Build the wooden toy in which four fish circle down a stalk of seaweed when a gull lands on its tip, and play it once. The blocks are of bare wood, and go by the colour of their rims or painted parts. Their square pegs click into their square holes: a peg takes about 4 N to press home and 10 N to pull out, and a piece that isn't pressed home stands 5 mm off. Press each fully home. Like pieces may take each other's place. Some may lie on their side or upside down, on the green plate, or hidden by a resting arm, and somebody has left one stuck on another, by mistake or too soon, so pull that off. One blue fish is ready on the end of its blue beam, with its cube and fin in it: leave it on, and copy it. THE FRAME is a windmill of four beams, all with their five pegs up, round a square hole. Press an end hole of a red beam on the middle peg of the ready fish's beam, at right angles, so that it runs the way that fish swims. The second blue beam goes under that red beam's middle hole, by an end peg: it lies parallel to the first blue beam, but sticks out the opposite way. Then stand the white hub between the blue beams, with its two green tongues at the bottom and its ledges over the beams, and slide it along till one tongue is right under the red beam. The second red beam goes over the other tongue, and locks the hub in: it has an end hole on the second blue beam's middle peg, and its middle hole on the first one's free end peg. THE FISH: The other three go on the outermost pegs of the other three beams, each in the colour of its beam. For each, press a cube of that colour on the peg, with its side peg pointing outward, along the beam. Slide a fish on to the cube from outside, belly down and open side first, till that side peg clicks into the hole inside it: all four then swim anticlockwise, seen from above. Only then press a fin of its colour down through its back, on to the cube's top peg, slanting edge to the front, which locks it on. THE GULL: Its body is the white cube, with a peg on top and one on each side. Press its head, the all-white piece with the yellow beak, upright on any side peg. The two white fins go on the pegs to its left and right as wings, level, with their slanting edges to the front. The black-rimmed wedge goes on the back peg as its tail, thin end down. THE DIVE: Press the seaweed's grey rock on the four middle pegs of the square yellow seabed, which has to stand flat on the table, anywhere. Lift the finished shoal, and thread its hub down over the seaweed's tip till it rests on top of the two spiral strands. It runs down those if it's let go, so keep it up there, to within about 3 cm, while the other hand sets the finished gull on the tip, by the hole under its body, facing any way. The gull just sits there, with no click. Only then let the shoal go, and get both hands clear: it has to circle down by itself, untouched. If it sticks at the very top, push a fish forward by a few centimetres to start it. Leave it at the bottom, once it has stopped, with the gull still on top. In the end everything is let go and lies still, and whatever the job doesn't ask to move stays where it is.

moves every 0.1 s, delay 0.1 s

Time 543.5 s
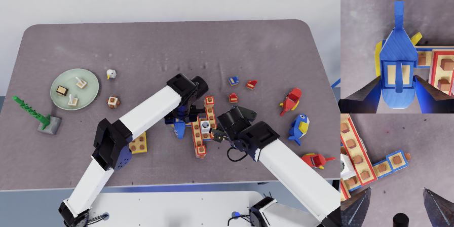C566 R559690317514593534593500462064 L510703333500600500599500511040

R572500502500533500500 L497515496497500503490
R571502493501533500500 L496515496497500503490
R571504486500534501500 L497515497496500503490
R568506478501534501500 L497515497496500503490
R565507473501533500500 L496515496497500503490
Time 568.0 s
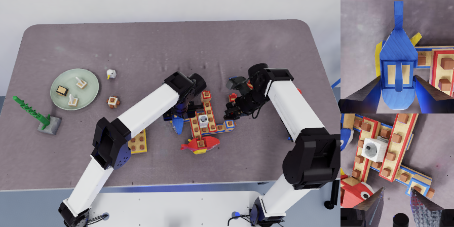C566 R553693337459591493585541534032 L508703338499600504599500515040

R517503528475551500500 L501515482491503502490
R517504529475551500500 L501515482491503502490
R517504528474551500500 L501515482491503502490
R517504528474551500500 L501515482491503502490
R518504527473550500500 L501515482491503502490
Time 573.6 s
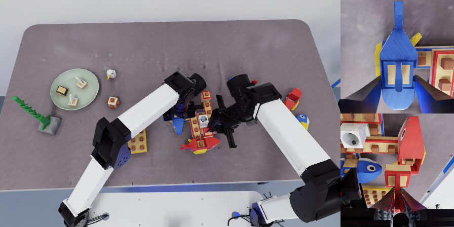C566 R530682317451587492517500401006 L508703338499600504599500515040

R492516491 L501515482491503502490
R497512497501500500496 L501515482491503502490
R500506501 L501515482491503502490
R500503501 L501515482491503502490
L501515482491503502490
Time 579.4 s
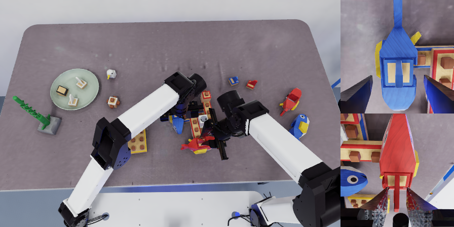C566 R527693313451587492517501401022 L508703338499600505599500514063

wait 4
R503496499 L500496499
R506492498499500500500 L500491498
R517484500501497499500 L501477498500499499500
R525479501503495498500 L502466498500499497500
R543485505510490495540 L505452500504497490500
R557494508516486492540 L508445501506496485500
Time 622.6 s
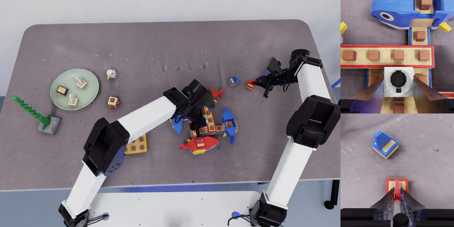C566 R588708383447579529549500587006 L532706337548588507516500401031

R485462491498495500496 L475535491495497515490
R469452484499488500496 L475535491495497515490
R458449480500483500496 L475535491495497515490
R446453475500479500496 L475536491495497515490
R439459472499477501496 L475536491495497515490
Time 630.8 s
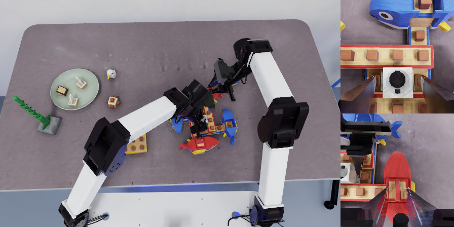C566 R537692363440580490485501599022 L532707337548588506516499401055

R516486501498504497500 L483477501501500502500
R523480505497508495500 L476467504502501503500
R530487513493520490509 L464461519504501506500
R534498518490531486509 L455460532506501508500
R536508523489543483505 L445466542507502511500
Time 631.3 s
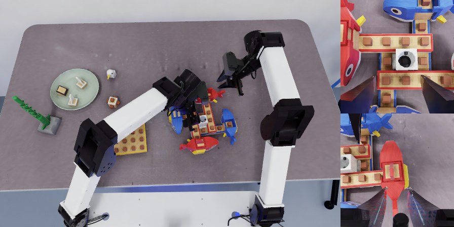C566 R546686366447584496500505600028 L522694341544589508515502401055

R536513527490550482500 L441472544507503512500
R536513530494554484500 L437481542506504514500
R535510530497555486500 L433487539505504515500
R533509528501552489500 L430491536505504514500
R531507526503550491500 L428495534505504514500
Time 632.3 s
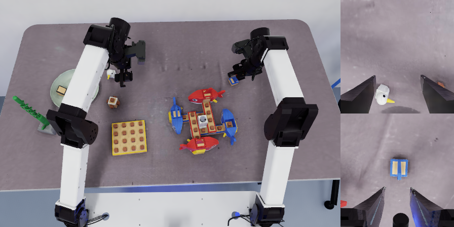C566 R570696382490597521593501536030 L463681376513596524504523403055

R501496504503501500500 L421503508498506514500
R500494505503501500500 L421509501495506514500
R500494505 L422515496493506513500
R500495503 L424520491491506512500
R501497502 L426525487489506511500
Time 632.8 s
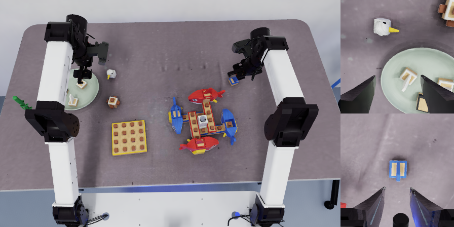C566 R570696383491597523594501535030 L421685379493598520493519402055

L432531484487505509500
L437534482487505508500
L455528485489504505500
L470519489492503503500
L487509494496502501500
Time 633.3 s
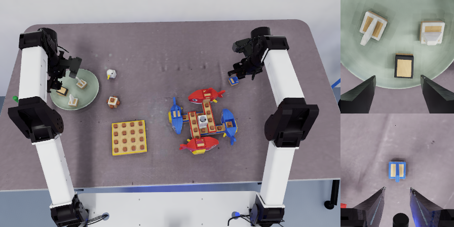C566 R571696383491597524594500535030 L392698372483599503487501401055

L497503496
L501500498
L501499499
L501499499
L501499498
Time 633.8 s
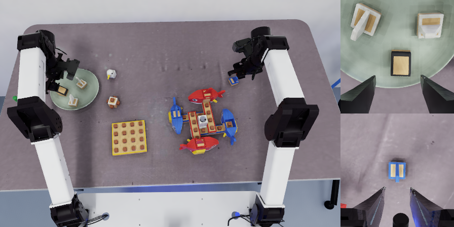C566 R571695383491597524594500535030 L391699372483599502485499401055

L500500498
hold
hold
hold
R499506502
R499511504501500500500
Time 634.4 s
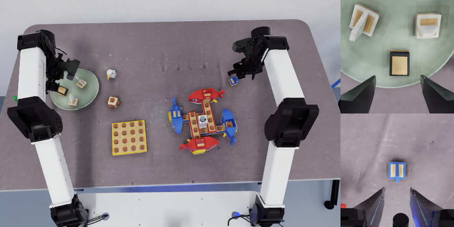C566 R571696383491597524594500535030 L391699371483599501485499401055

R499520507
R498526509
R498526509
R498523507
R498515505
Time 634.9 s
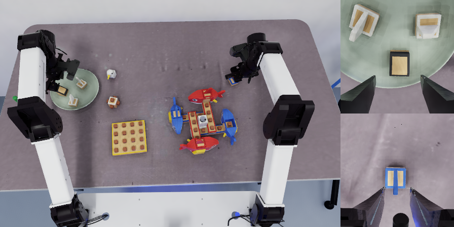C566 R570705386491597524594500535030 L391699371483599501485498401055

R498510503500499500500
R498506501500499500470
R498503501500500500470
R498501501500500500484
hold
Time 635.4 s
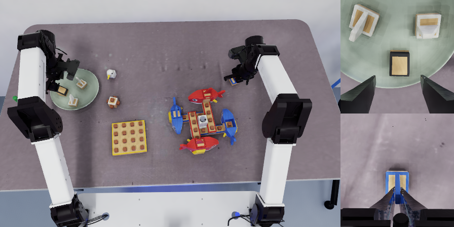C566 R570709386491597524594500534006 L391699371483599501485498401055

hold
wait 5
R500495498
R500490497499500500496
R499474491
R497462486500502500496
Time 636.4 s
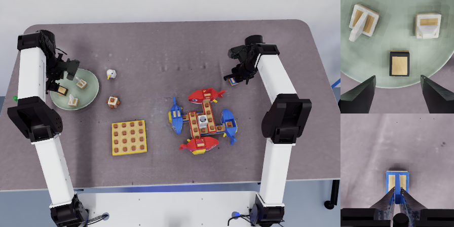C566 R570707386491597523594501535006 L391699371483599501485498401055

R493452470501504500496
R490449457501506500496
R487455444501508500496
R486463438501509499496
R485474434501509500496
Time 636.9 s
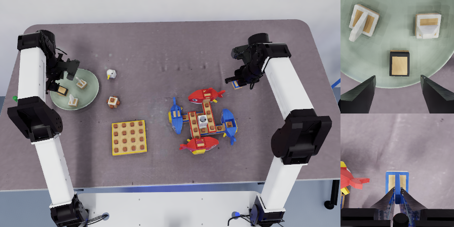C566 R566688367493597523596500528006 L391699371483599501485498401055

R484480434502509500496
R486494438503509500496
R486505443504508500496
R491516462503506501496
R494520479503504501496
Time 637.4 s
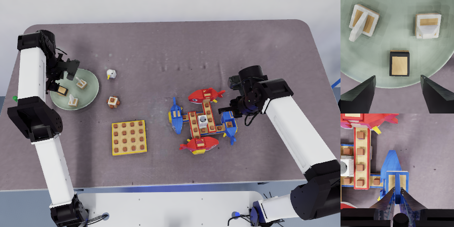C566 R558685335497597523598499517006 L391699371483599501485498401055

R498517493503502500496
R500510499
R501502503
R501498502
R501496502
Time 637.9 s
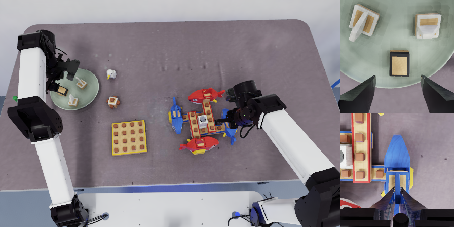C566 R557692331497597524599499515006 L391699371483599501485498401055

R501496502
R501497502
R501497502
R501497501
hold
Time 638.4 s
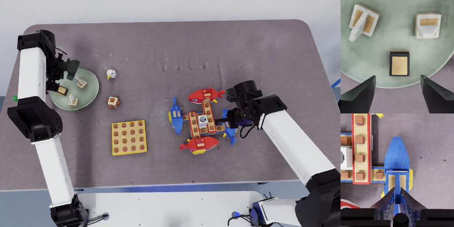C566 R557691332497597525599499515006 L391699371483599501485498401055

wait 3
R500501500
R499501499
R499503499
R499504500
R499505500
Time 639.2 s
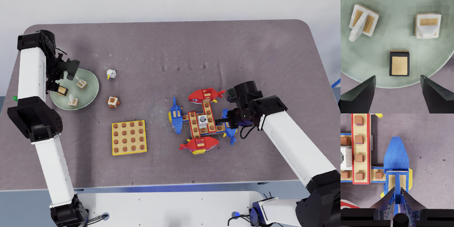C566 R557692331497597526599499515006 L391699371483599501485498401055

R499506500
R499506500
R499506500
R499506501
R499506500
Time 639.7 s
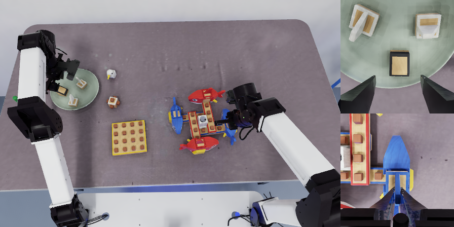C566 R557694331497596527599499514006 L391699371483599501485498401055

R499507499498499500496
R500508499
R500509497497500500496
R500509494496500500496
R501510492495499500496
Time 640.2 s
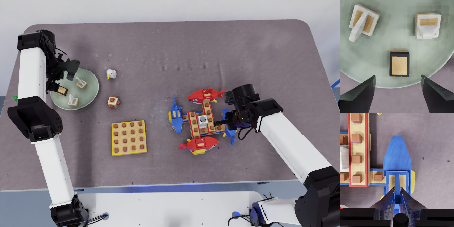C566 R557696332497596526599499515006 L391699371483599501485498401055

R501512489493499499496
R501513489493499499496
R502512488493500499496
R502510489494500499496
R502509489494499499496
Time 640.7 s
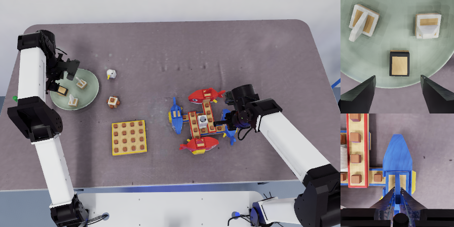C566 R557697332497597525599500514006 L391699371483599501485498401055

R502509489494499499496
R502509489494499499496
R502509489494500499496
R502509489494500499496
R502509489494499499496
R502509489494499499496
R501511489497499499496
R501512489499499500496
R503515486501500500496
R503518484503500501496
R504520482504500501496
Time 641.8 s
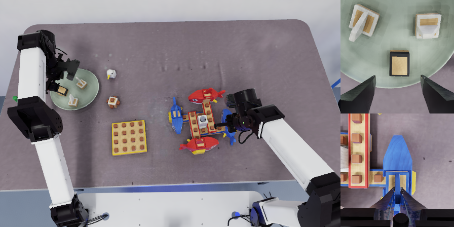C566 R557697331495594533599500514006 L391699371483599501485498401055

R504523478502499500496
R505524475497499499496
R506526472493499499496
R505526472489499498496
R505525473487499497496
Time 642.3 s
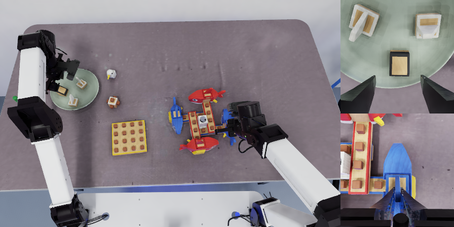C566 R557697331492587549599501515006 L391699371483599501485498401055

R505525474486499497496
R505525474486499497496
R505525473486499497496
R505525473486499497496
R505525473486499497496
R505525473485499497496
R502510489494500499496
R499496504502500500496
R500499502501500500518
R500502498499500500518
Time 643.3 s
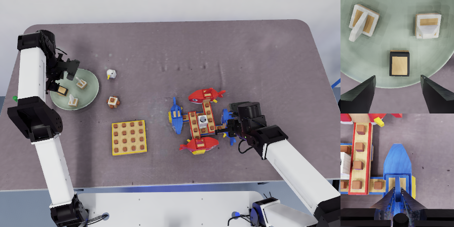C566 R557697331492586550599501515007 L391699371483599501485498401055

R500502498499500500513
R500502498
hold
hold
hold
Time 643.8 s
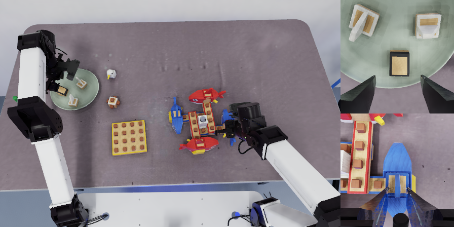C566 R557698331492586550599501515022 L391699371483599501485498401055

hold
L498505501501501500500
L496509503502502499500
L493517504502502499500
L492521503503503498500
L494521502502502498500
L496517503
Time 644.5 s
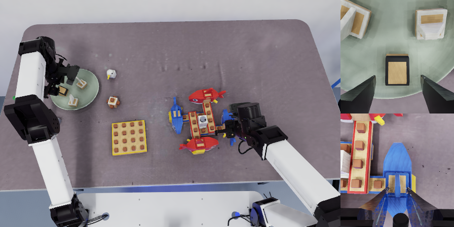C566 R557698331492586550599501514022 L388707371484599501483498402055

L499511503
L500508502
L500502502501501499460
L501499501500500499460
L501498501500500499460
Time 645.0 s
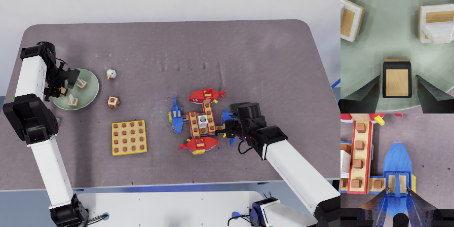C566 R557698331492586550599501514022 L387712371485599502482499402036

L502500500500500499470
L502501500500500499470
L502500500500500500470
L501500500
hold
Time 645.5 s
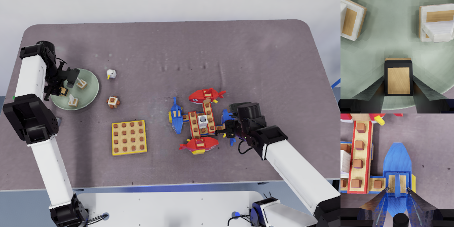C566 R557698331492587550599501514022 L387712371485599502482499402031

hold
hold
R501496496 L501494499
R501492492498500500500 L501488498499500499490
R504483482 L511475497499497499490
R507476473498501501500 L522467496499494498490
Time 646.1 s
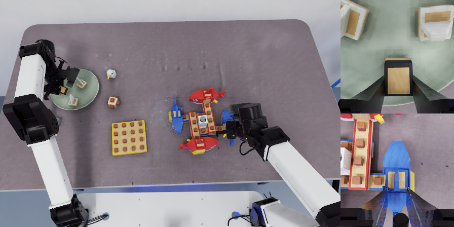C566 R558696328492587549599501514022 L388709371485599502482500402031

R513477460498503503500 L544464496499490497490
R518484450498505504500 L560462497501487496490
R517493457498505503500 L572468494502485495490
R513497469499503503500 L573473491502483495490
R507499486 L573478485502482496490
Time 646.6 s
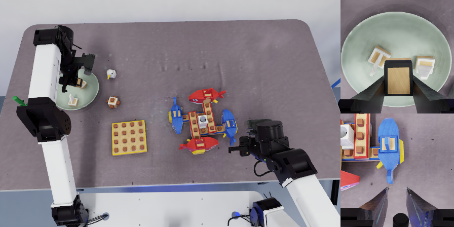C566 R564687311491587549599505509022 L412693371489599503496502400031

R502499495 L572483480502481496490
L573488473500481496490
L572491471498480496490
L569495465497480497490
L566497459497479498490
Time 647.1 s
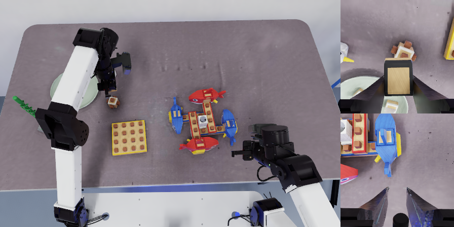C566 R565687309490587549599507507022 L447686360493600500521502402031

L563498454498479499490
L560499452499479499490
L555504447500479499490
L551508444500478499490
L545515442500478500490
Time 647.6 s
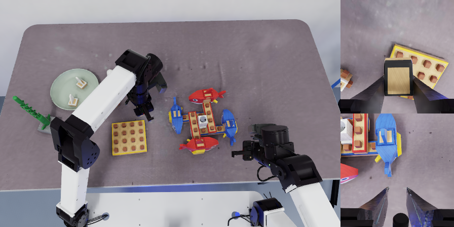C566 R565687309490587549599507508022 L476687335493600493547497412031

L541521442500479500490
L532530445501481501490
L526535449501483501490
L516537466502488501490
L511536481502492500490
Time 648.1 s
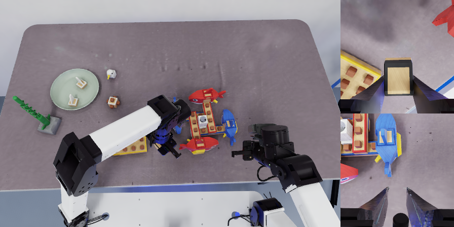C566 R565686309490587549599507508022 L491701306491599489568498426031

L504528496502496500490
L502523502
L500515503
L500509503
L500503503
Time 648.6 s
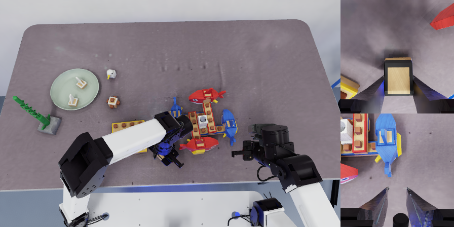C566 R565686309490587549599507508022 L493712302491599489571498429031

L500501503
L500500503
L500500503
L500500503
L500500503
L499500502
hold
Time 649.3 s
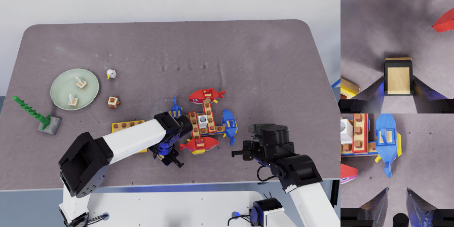C566 R565686309490587549599507508022 L493713303491599489571499430031

hold
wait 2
L500500500500500500520
L500500499499500500520
L500500499499500500517
hold
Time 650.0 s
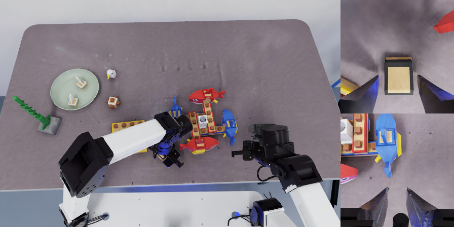C566 R565686309490587549599507508022 L493713303491599490571499430048

hold
hold
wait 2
R495496498498496496534 L500495500
R491491496496492493534 L499490500
R477482494493481486522 L496478501500498500500
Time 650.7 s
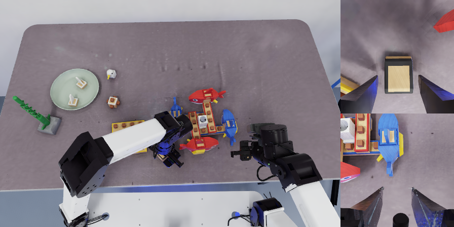C566 R564685309490588547599505511043 L493712303491599489571499430049

R465476492491471481505 L493467503501497500500
R454479492490462477500 L478461508503490498500
R451485491490458474500 L462460511504484497500
R449495491490456473500 L446462513506478496500
R449502492491455473500 L439464513507476495500
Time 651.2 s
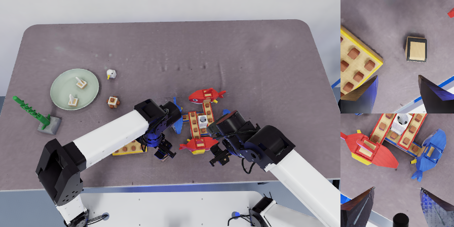C566 R542676306497595531576482563056 L483696307497600492581498441049

R450508492492454473500 L436465513508476496500
R450511493492453473500 L436465514508476497500
R451515493493453473500 L436466513508476498500
R451519494493453473500 L436466513509476498500
R451526494494453473500 L437465513510476499500
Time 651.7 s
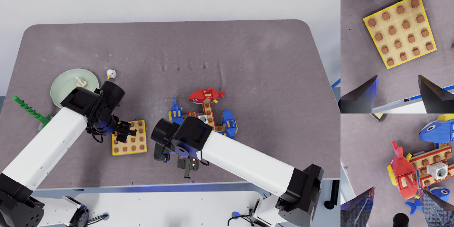C566 R515680304516596524504475597056 L453679314504600505598497478049

R452533495494454473500 L437464514511476499500
R456541495495458475500 L439465514510478500500
R460545496496461476500 L442467514510479501500
R473536496497473482500 L458476510507485501500
R483526497498483488500 L472483507505490501500
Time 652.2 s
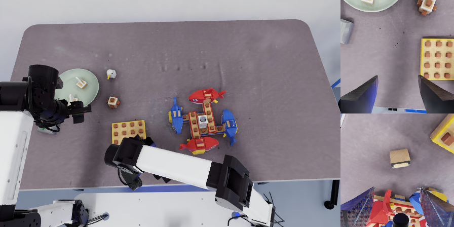C566 R492697301532589533437494578056 L424663320500598522599496516049

R494512499499492494500 L487492504503496500500
R500506500500497496500 L495496502
R502503499 L500498501
R503503498 L500498501
R503504498 L500498501
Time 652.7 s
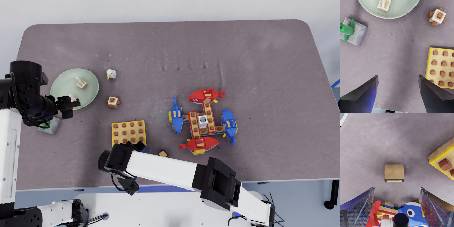C566 R489701301533587536429498571056 L419660321498597524597496522049

R503504498
R503503498
R503501499
hold
hold
hold
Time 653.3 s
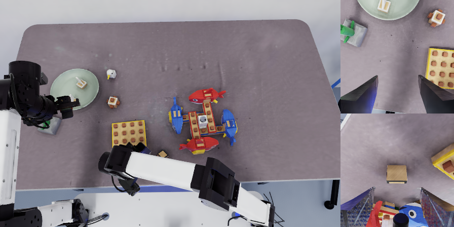C566 R490702301535587536429500570056 L419660322498597525597496522049

hold
R501505503
R502510505500499501500
R504518510
R506522513
R506519514
R505516511
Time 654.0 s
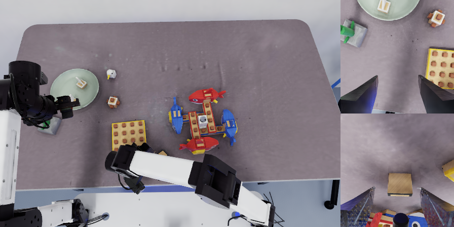C566 R493710303536586535429501570056 L419660322498597525597496522049

R502509508
R500505505500500502500
R499500503500500501460
R499499502500500501460
R499499501500500501460
